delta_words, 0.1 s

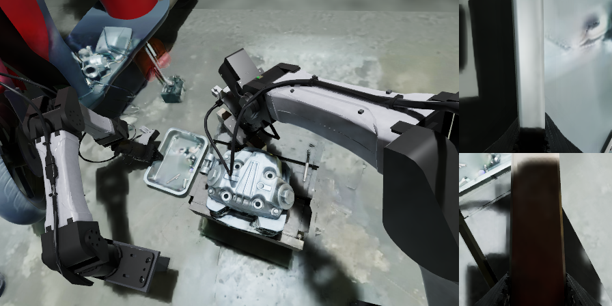R -28 506 320, -25 92 30, 75 -1 66, 30. L -389 819 409, 47 88 10, 85 -42 -31, 10. Camera 849, -11 89 45, 99 12 0

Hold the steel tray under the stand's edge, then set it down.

R left 1 down 13 near 4 tipnear 1 ccw 1 tipleft 1 close 30 L left 1 down 11 near 6 tipnear 2 ccw 1 tipright 1 close 10
